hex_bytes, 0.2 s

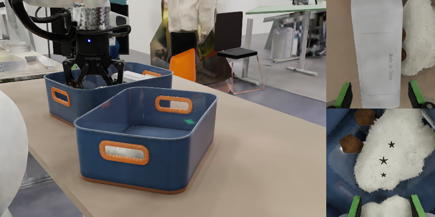R -157 284 966, 0 100 0, 100 0 -3, 58. L -250 266 1265, 0 100 0, -37 0 -93, 70. Camera 327, 0 30 95, 100 -1 0

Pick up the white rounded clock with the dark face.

8027FE84B800800800C637FE80282D80080080028A
